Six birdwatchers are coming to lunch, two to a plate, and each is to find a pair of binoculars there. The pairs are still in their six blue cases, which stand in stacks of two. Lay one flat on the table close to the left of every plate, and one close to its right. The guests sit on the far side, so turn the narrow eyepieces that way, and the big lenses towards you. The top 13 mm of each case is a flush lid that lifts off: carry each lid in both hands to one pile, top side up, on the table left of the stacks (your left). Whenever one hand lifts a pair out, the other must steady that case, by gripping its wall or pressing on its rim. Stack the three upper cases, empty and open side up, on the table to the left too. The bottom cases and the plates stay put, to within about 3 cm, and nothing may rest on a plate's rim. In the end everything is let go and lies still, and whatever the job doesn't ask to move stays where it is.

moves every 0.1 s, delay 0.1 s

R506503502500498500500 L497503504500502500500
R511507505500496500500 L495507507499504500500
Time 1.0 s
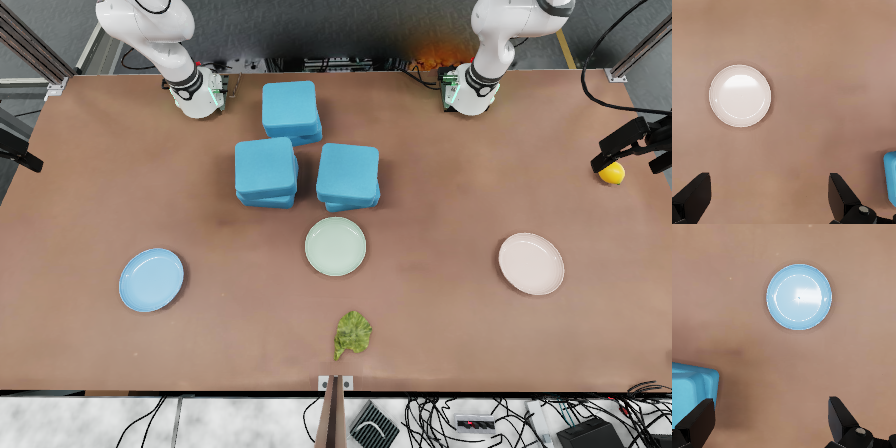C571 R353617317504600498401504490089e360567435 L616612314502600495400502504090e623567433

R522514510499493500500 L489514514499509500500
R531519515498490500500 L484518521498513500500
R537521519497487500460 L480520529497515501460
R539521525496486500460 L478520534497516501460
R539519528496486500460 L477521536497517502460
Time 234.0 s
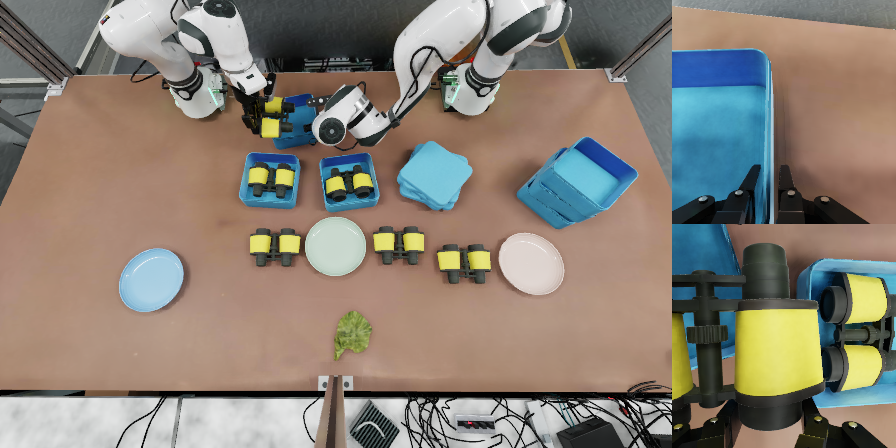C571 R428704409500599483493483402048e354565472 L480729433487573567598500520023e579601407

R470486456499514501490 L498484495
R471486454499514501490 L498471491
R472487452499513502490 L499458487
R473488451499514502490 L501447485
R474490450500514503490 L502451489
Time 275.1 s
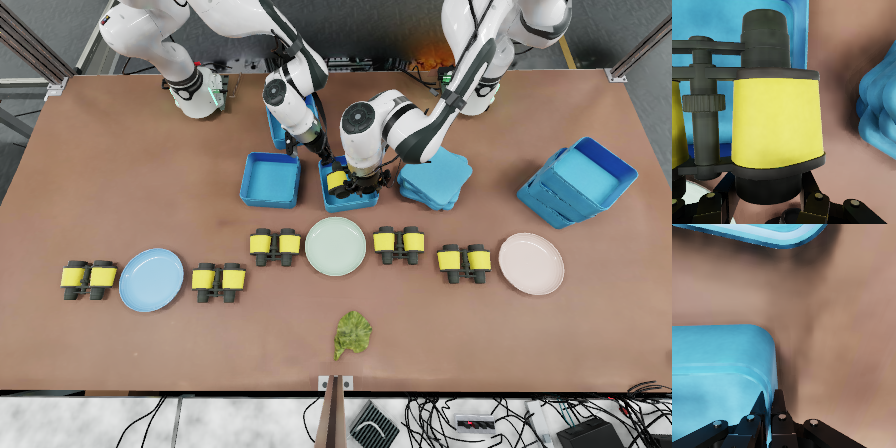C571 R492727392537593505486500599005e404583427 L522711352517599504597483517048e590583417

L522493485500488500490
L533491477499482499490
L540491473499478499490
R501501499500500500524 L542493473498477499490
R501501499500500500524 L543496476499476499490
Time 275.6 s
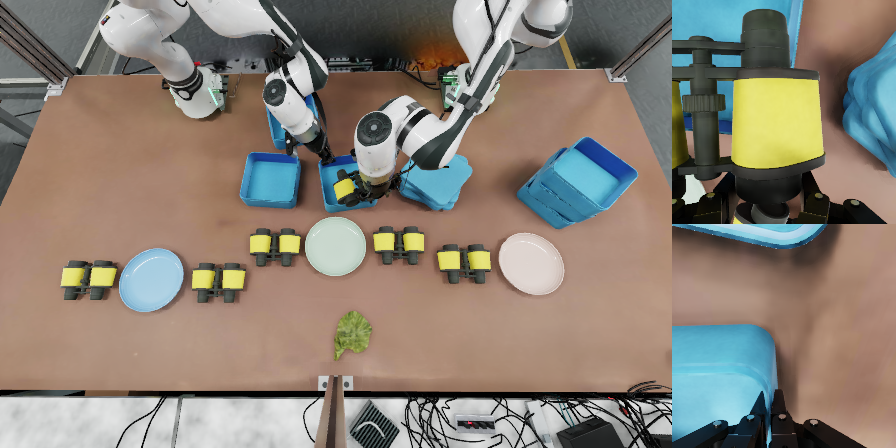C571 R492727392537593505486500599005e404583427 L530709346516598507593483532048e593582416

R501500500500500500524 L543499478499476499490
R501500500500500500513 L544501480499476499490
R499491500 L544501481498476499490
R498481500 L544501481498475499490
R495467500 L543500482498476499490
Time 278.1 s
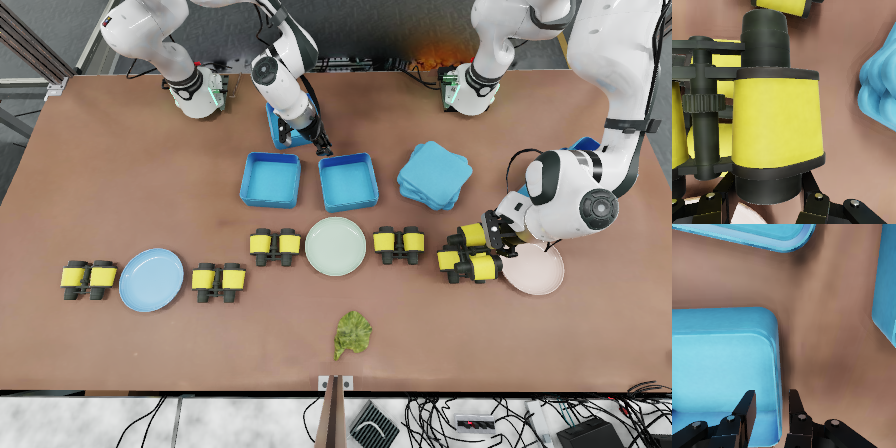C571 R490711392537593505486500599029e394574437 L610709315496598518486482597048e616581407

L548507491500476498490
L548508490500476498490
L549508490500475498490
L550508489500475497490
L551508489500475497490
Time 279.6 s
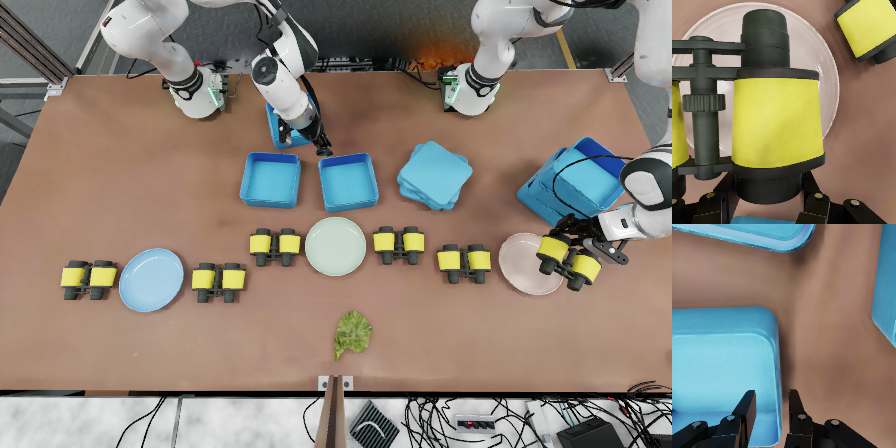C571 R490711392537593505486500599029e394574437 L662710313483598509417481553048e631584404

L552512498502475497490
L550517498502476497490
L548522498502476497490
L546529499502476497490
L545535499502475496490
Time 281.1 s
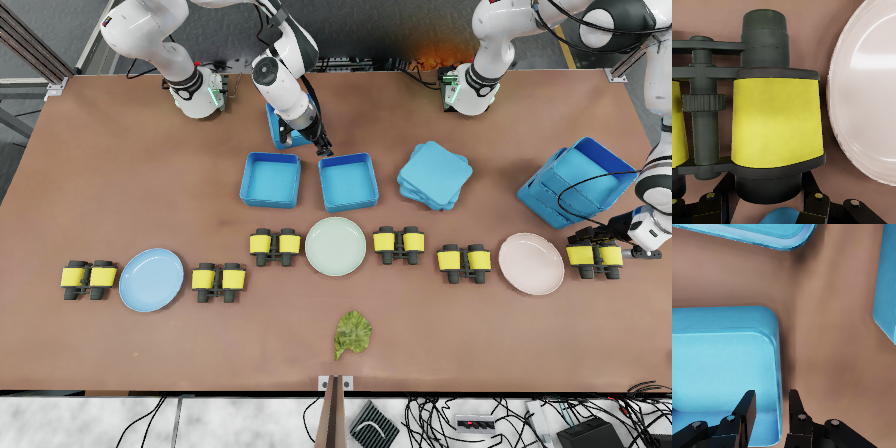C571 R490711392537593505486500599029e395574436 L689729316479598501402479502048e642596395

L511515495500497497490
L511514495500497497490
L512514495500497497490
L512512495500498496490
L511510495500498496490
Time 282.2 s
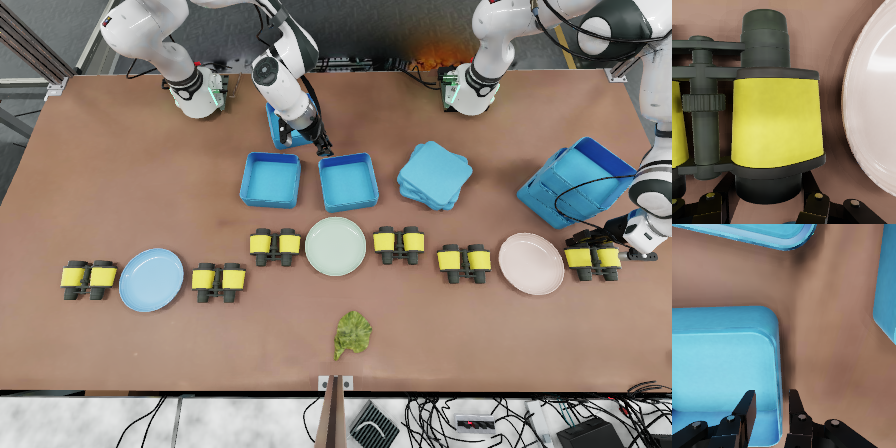C571 R490711392537593505486500599029e395574436 L690733315481598500402481500048e643598393

L504504500
L503503502
L503503502
L503503503
L503503502
L503503503
L503503502
L502503503
L502503503
L502503503
L502503503
L502503503501500499516
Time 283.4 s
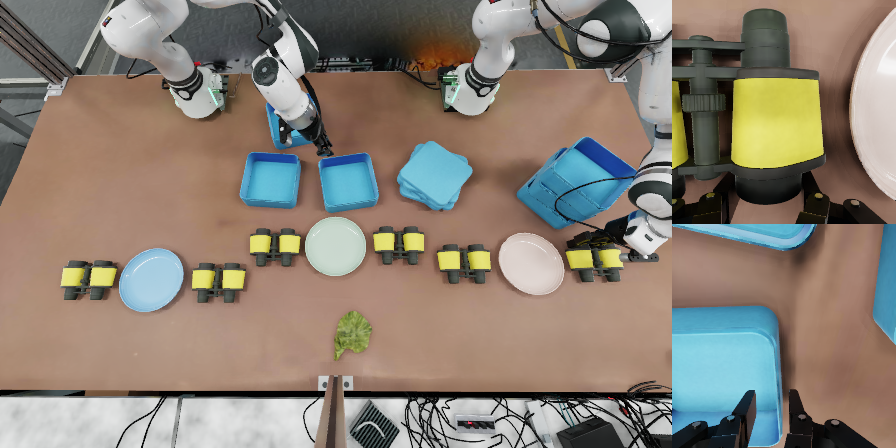C571 R490711392537593505486500599029e395574436 L691733314482598499402482499048e643599393

L502503502501500499516
L501502502501500499516
L501501502501501500511
L499491500
L499483499
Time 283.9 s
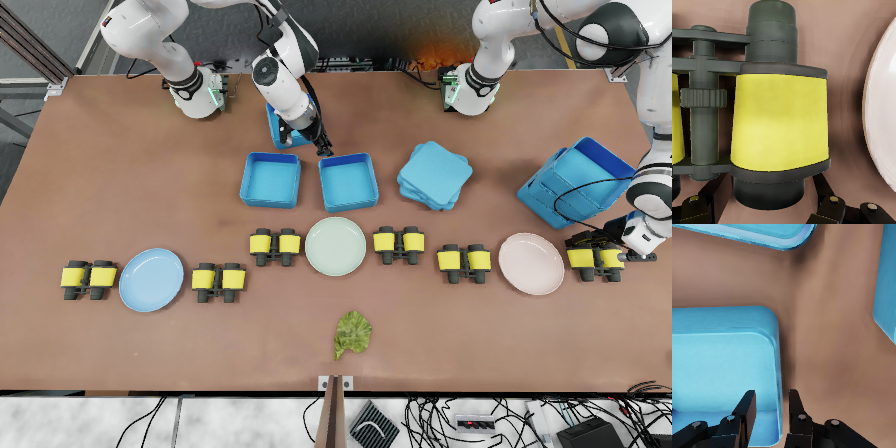C571 R490711392537593505486500599029e395574436 L693735315483598500402483498064e643600392

L501469501
L502457504
L504443505
L504432506
L507425506
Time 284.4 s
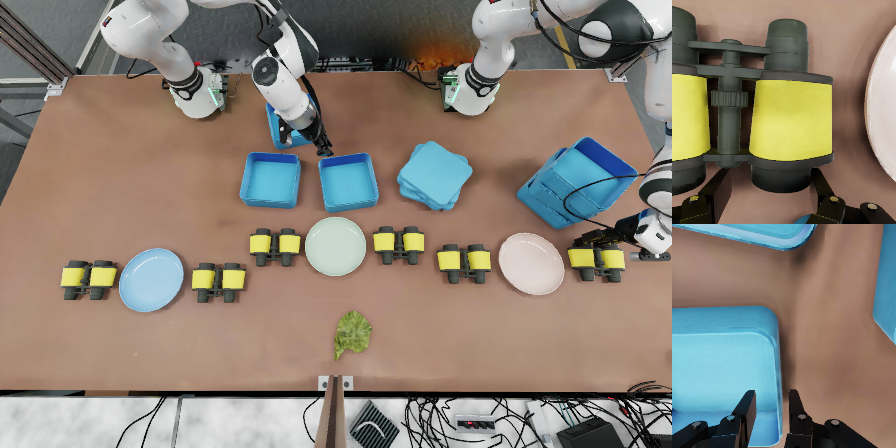C571 R490711392537593505486500599029e395574436 L697728315484599500401484499064e643598394

L508423506
L506434506
L503446506
L498465505
L494479505
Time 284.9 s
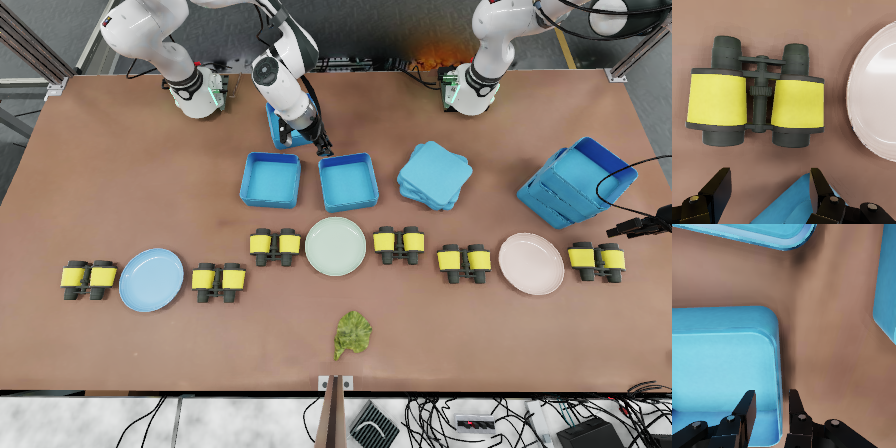C571 R490711392537593505486500599029e395574436 L703707315484599500401484499064e643591399

L492487505
L491489505
L491489505
L491489505
L492489504
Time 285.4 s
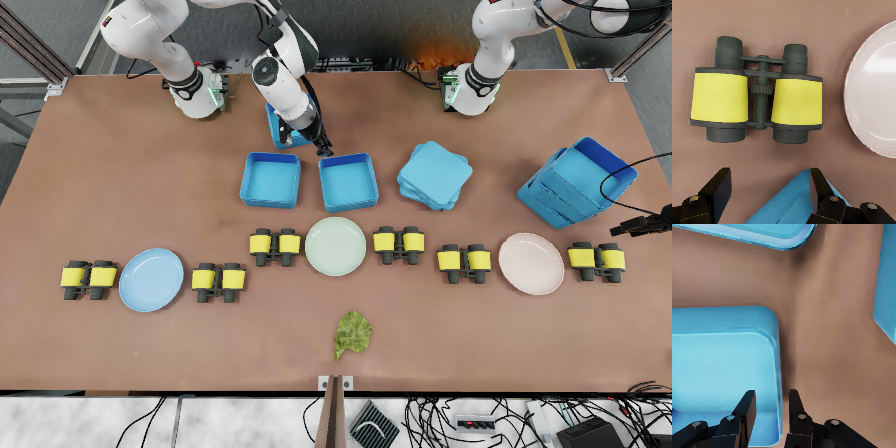C571 R490711392537593505486500599029e395574436 L703705315484599500401484499064e643590400

L493490502
L495493502
L496497502
L498501502
L499503502
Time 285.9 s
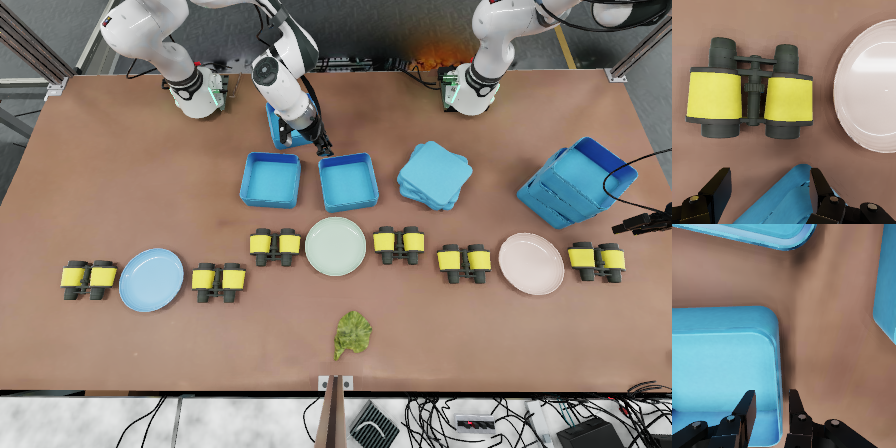C571 R490711392537593505486500599029e395574436 L702702316482598500402482499064e643588402

L500503501
hold
L501501498
L502500498
L502500498
L502500498
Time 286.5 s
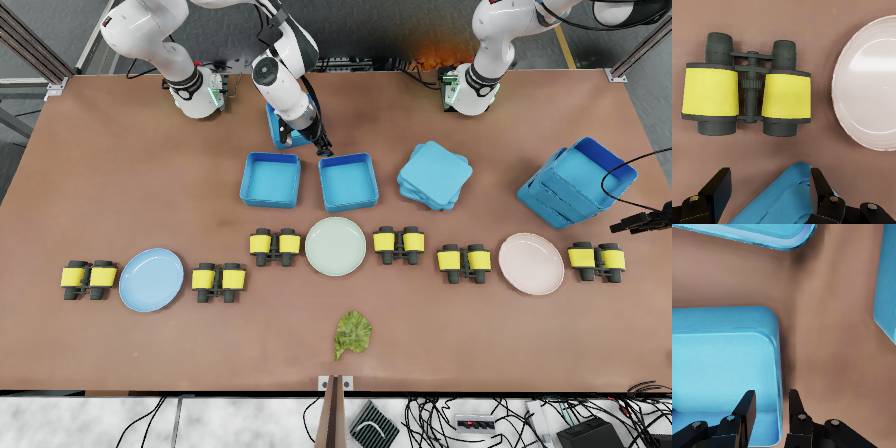C571 R490711392537593505486500599029e395574436 L701703317482598501402482499064e643588402

hold
hold
hold
hold
hold
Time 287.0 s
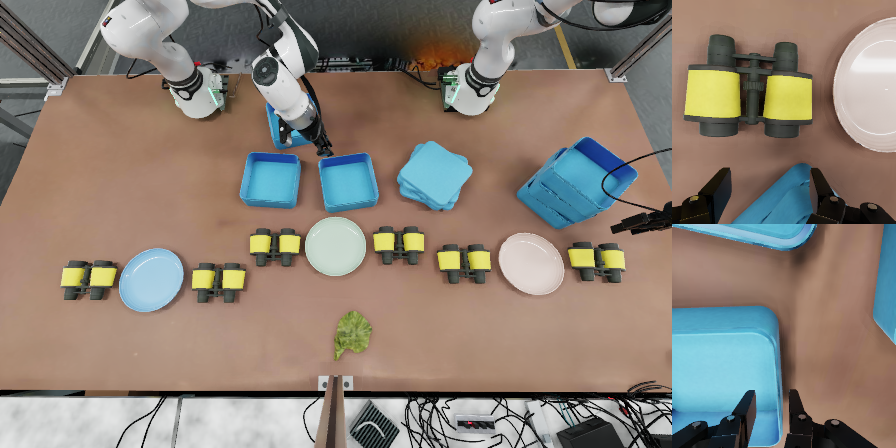C571 R490711392537593505486500599029e395574436 L701703316482598500402482499064e643588402

hold
hold
hold
hold
hold
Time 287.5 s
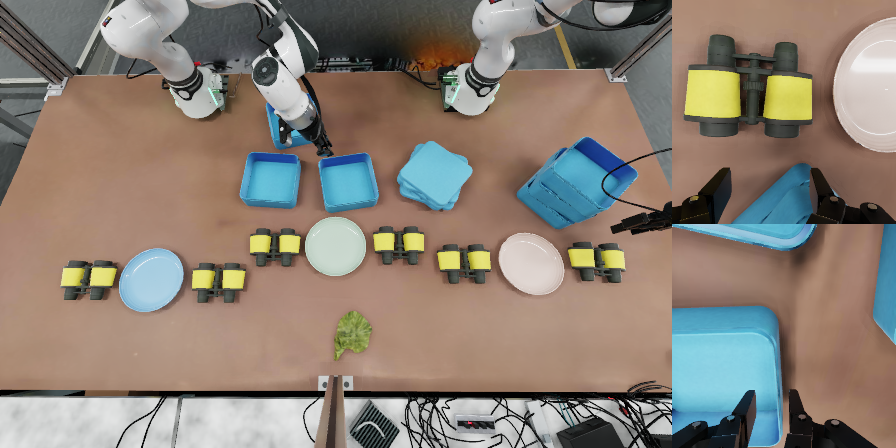C571 R490711392537593505486500599029e395574436 L701703316482598500402482499064e643588402

hold
hold
hold
hold
hold
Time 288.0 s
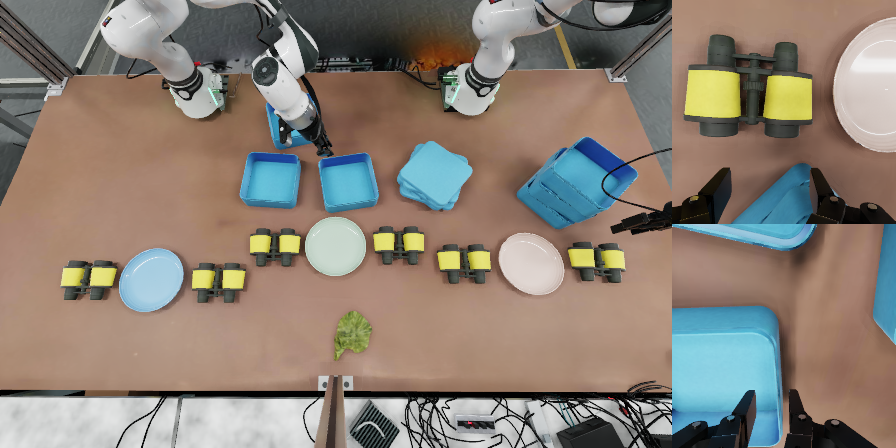C571 R490711392537593505486500599029e395574436 L701703316482598500402482499064e643588402

done
